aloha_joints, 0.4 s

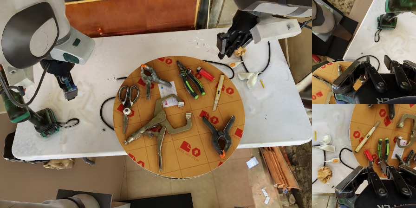R joints -7 6 20 -118 13 120 -22, 524 -143 231, -11 20 -97, -45 86 23, 30. L joints -1 -29 -4 -147 9 109 45, 339 322 268, -15 21 -97, 80 61 0, 41. Camera 93 21 763, 41 8 -91, 9 -100 -5
[-0.010, -0.505, -0.066, -2.573, 0.163, 1.900, 0.787, 0.47, -0.131, 0.100, 0.354, -2.067, 0.219, 2.096, -0.376, 0.34]

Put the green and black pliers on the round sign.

done
